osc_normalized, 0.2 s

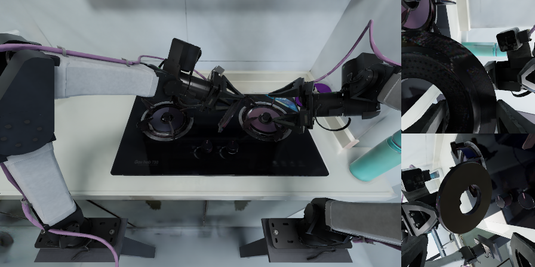R 277 -221 206, 37 80 -46, -36 -34 -87, 74. L 313 -115 197, -6 -94 -34, -7 -34 94, 42. Camera -63 -15 544, 60 0 -80, 0 -100 0

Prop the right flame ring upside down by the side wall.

[0.014, 0.081, 0.008, 0.094, 0.044, -0.040, -0.67, 0.059, 0.059, 0.053, -0.102, 0.085, 0.058, 1.00]
